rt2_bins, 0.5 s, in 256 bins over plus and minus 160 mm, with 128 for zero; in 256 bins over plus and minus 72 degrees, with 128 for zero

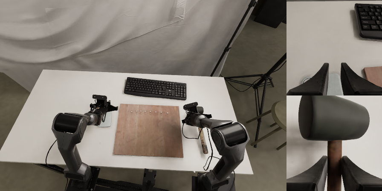R 342 -306 59, 42 -42 -81, 3 -88 48, 19. L 418 255 79, 82 -7 -57, -8 -100 0, 16. Camera -104 15 946, 56 2 -83, 5 -100 1

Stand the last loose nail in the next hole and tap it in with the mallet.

0 128 127 119 128 128 128 255 128 128 128 128 128 128 214
